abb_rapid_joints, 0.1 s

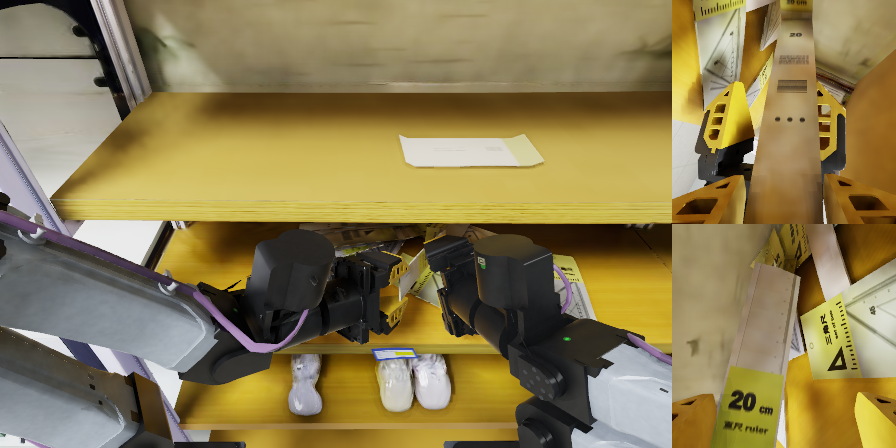R joints 27 34 4 4 12 84, 242 -145 89, 88 21 -42, -36 -29 -89, 67. L joints -60 72 16 40 -3 -114, 186 -73 128, 53 -80 -28, 46 -1 89, 35. Camera -155 6 526, 76 1 -65, 0 -100 -1
T_ROB_R: MoveAbsJ [26.9,33.7,3.7,4.1,12.4,84.1], vmax, fine, tool0;
T_ROB_R: g_MoveTo 66.8;
T_ROB_L: MoveAbsJ [-59.7,72.0,15.8,39.9,-3.0,-113.5], vmax, fine, tool0;
T_ROB_L: g_MoveTo 34.9;

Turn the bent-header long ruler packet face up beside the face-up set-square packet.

T_ROB_R: MoveAbsJ [30.5,35.0,4.4,7.0,18.7,93.2], vmax, fine, tool0;
T_ROB_R: g_MoveTo 67.3;
T_ROB_L: MoveAbsJ [-59.8,71.1,14.9,37.9,-5.5,-114.3], vmax, fine, tool0;
T_ROB_L: g_MoveTo 24.0;
